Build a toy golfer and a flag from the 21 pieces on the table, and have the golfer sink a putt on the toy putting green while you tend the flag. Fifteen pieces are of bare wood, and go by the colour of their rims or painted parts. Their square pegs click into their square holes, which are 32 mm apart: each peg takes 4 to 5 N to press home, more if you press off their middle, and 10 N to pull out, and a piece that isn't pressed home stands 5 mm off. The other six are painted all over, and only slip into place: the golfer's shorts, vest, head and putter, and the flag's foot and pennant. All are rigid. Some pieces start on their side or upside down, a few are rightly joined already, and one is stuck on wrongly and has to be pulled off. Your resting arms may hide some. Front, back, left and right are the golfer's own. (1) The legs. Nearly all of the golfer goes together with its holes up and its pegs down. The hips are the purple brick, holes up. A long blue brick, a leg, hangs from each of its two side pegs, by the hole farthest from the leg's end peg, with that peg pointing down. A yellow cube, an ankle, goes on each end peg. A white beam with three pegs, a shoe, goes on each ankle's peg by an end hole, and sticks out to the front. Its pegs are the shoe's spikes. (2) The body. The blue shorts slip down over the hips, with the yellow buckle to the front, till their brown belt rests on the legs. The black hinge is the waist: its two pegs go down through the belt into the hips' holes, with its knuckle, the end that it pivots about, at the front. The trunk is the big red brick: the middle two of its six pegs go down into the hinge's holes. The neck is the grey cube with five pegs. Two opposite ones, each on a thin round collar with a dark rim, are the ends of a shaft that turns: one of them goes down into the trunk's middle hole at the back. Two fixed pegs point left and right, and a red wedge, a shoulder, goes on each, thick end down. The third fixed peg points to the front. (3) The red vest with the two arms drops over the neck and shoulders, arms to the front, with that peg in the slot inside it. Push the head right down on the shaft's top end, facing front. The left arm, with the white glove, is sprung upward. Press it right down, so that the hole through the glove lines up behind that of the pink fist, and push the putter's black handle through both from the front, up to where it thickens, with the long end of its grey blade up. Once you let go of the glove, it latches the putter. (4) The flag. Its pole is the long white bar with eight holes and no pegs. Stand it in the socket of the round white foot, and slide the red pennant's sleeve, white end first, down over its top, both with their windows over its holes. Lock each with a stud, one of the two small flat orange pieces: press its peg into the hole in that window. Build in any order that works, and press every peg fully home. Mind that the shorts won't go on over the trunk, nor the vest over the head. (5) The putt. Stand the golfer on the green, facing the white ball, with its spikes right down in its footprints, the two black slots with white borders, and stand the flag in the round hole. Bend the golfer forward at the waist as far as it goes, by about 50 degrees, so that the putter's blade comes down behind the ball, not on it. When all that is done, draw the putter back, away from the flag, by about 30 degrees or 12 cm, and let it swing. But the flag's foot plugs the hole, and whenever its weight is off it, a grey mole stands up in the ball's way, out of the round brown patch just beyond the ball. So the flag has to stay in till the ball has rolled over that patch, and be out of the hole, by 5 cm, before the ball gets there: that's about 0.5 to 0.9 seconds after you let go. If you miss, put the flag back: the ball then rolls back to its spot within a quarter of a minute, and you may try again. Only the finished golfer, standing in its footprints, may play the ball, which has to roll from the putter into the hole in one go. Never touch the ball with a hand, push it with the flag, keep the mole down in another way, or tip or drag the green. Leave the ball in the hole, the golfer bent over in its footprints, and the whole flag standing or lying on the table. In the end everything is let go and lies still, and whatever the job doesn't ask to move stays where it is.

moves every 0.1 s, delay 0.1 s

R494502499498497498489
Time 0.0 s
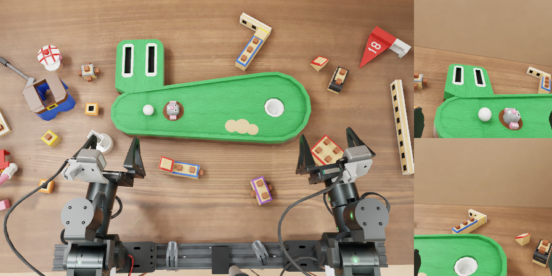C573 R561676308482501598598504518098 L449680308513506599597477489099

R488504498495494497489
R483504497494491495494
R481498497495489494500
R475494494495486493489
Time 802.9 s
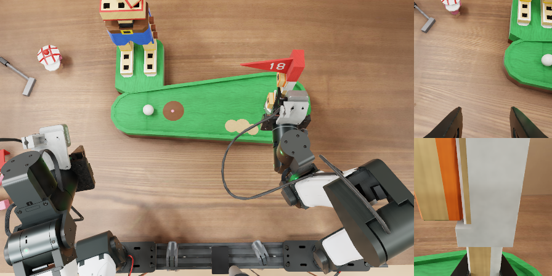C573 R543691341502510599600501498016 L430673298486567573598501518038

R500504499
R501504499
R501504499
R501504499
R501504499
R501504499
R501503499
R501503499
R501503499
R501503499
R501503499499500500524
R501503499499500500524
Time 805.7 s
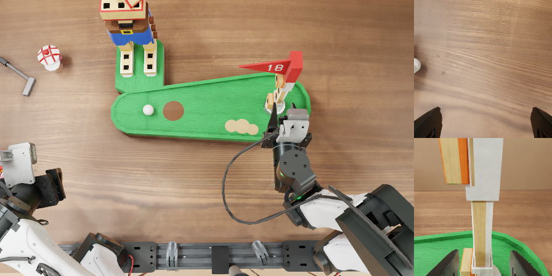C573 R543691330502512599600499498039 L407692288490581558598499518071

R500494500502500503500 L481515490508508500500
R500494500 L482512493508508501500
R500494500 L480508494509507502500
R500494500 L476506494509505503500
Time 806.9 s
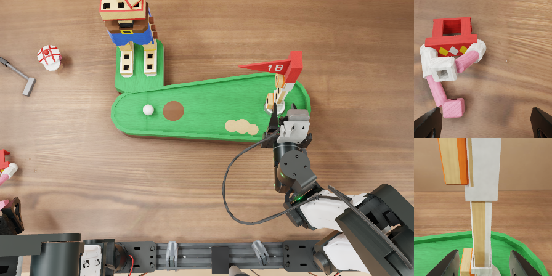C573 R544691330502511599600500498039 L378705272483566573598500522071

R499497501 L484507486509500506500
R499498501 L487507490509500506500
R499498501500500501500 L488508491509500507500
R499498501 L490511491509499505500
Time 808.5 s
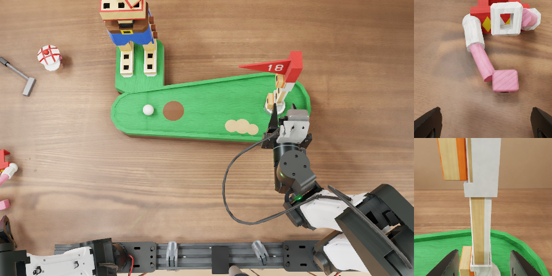C573 R544691330503512599600500497039 L368716265474556579596505528071

R499496501 L510503506505500496500
R499497501 L510503506504500496500
R499497501 L510503506504501496500
R499497501 L510503506504501496500
R499497501 L510503506504501497500
R499497501 L509503506504500497500
R499498501 L510502506504500497500
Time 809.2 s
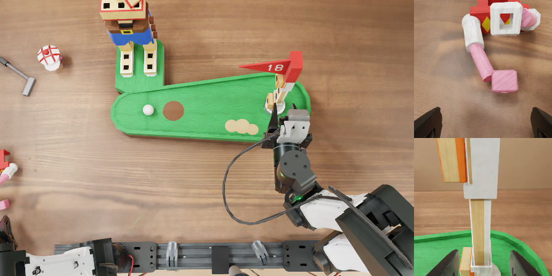C573 R544691330503512599600500497039 L368716265474556579596505528071

R499498501 L510503506504501497500
R499498501 L510502506504501497500
R499498501 L510502506504501497500
R499498501 L509502506504500497500
R499498501 L510502506504501497500
R499498501 L510502506504501497500
R499498501 L510502506504501497500
R499498501 L510502506504501497500
R499498501 L510502506504501496500
R499498501 L510502506504501497500
R499498501 L509502506504500497500
R499498501 L509502506504500497500
R499498501 L510502506504501496500
L510502506504501497500
L509502506504501497500
L509502506504501497500
L510502506504501497500
L511506511505501496500
L512509515505501496500
L514511517505501494500
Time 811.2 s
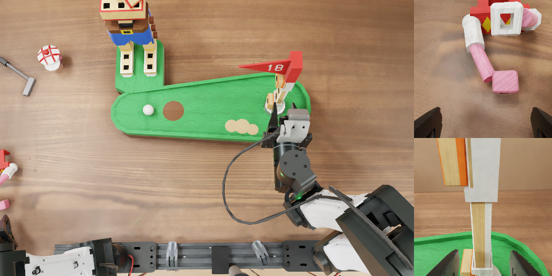C573 R543691330503511599600501497039 L368717266474555579596506528071

L515510516506500492500
L514509514506500493500
L514508512505500493500
L511505508504500494500
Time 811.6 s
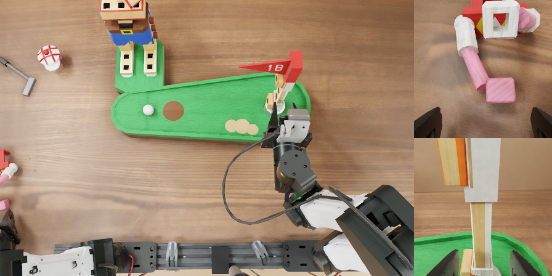C573 R543691330503511599600501497039 L369719269475555580596503527071

L507502505503500496500
L504501503502500498500
L504501503
L504501503502500498500
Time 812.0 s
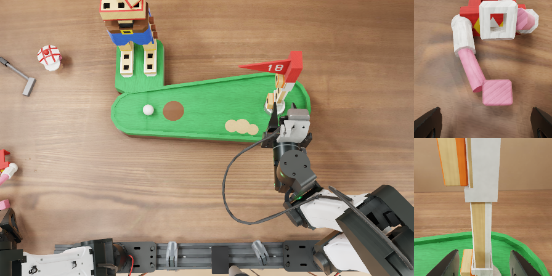C573 R543691330503511599600501497039 L369719270476555580596502528071

L504501503502500498500
L504501503
L504501503
L504501503
L504501503
L504501503
L504501503
L504501502
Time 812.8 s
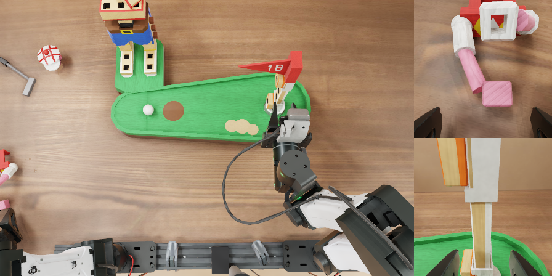C573 R543691330503511599600501497039 L369719270476555580596502528071

L504502502
L504502501
L504502501
L504501501
L504501501
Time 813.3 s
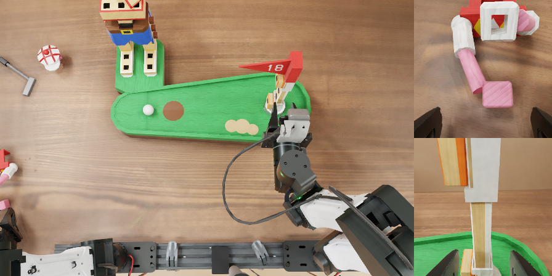C573 R543691330503511599600501497039 L369719270476554580596502528071

L504501501
L504501501
L504501501
L504501501
L504501501
L502501501
hold
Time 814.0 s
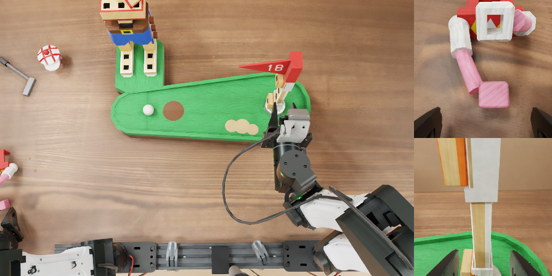C573 R543691330503511599600501497039 L370720270476554581596501528071

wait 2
L498503504
L496506507500499501500
L496507508
L499506505
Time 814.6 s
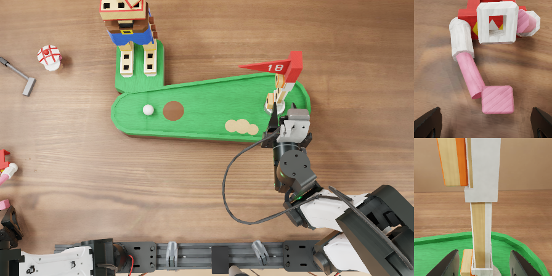C573 R543691330503511599600501497039 L369721272475553581596504527071

L499505504500498497500
L498505505
L498505506
L499506505
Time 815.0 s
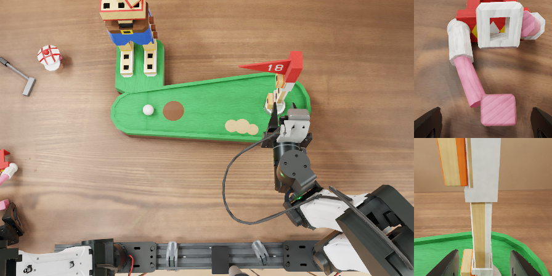C573 R543691330503511599600501497039 L368722274475552582596502528071

L501505502
L503504501499500497500
L502503499
L500502499
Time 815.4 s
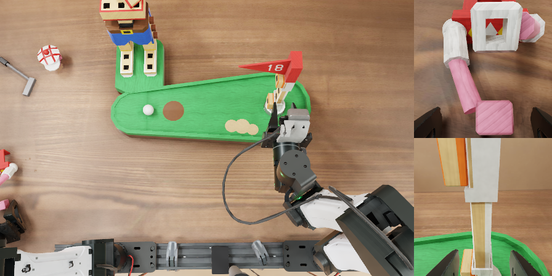C573 R543691330503511599600501497039 L369723275477553582596500528071

L497501499
L497500499
L497500499
L497500499
L497500499
L497500499
L497500499
L497500499
L497500499
L497500498
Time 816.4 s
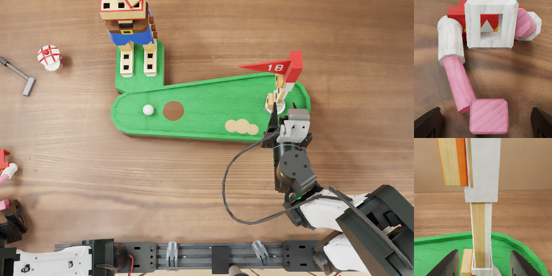C573 R543691330503511599600501497039 L370723275477553582596499528071

L497499498
L496499499
L496498499
L496498499
L496498499
L496498499
L496498499
L496498499
L496498499
